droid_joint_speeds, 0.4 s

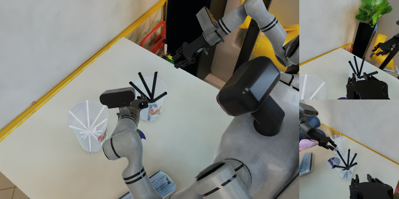R joints 14 91 -67 -106 -103 -89 145, 383 -214 207, 49 55 -67, 75 -66 0, 34. L joints -26 -115 83 107 123 78 -163, 399 11 203, 43 -72 -54, -77 -61 19, 34. Camera -21 495 1088, 35 -47 -81, -80 -60 0

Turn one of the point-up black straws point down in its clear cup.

[0.00, 0.00, 0.00, 0.00, 0.00, 0.00, 0.00, 0.47, 0.01, 0.05, 0.09, -0.06, -0.05, -0.12, -0.02, 0.47]
